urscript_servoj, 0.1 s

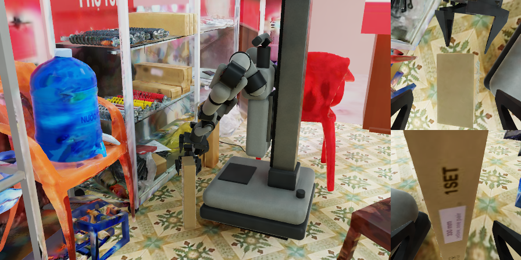R joints -33 5 -90 -42 33 -40 -42, 293 152 239, -30 90 -30, 95 31 0, 84. L joints -56 94 -96 -139 26 27 0, 252 211 381, 38 -23 -90, -85 -48 -23, 89. Camera -362 1679 1071, 35 -87 -34, -93 -37 0
servoj([-0.5785, 0.0864, -1.5752, -0.7392, 0.5773, -0.6985, -0.7341]) # right
rq_move(16) # right
servoj([-0.9770, 1.6419, -1.6814, -2.4223, 0.4585, 0.4654, 0.0049]) # left
rq_move(3) # left

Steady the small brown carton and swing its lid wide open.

servoj([-0.5666, 0.0664, -1.5719, -0.7227, 0.5650, -0.6918, -0.7260]) # right
rq_move(18) # right
